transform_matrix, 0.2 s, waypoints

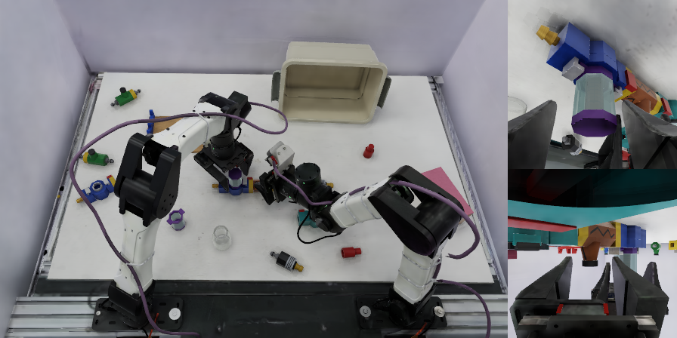R 335 8 60, 66 67 -33, -71 70 0, 51. L 333 88 67, -2 1 -100, 71 -70 -2, 62. Camera -184 49 954, 52 -1 -85, -1 -100 1
right matrix: -0.236 -0.712 0.662 0.335 -0.237 0.702 0.671 0.008 -0.942 0.001 -0.334 0.060; gripper: 0.051
left matrix: 0.704 0.709 -0.020 0.333 0.710 -0.704 0.008 0.088 -0.008 -0.019 -1.000 0.067; gripper: 0.062

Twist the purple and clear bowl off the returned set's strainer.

right matrix: -0.248 -0.716 0.652 0.335 -0.254 0.698 0.670 0.005 -0.935 0.000 -0.355 0.048; gripper: 0.050
left matrix: 0.705 0.710 -0.004 0.337 0.710 -0.705 0.002 0.087 -0.001 -0.005 -1.000 0.069
